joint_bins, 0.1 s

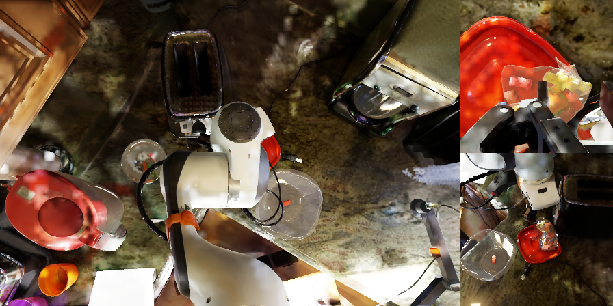R joints 8 0 -19 -133 6 134 15, 507 -82 108, 1 8 -100, 51 86 8, 46. Camera 384 -60 996, 13 -4 -99, -25 -97 0

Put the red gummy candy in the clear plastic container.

127 130 127 124 127 138 138 132
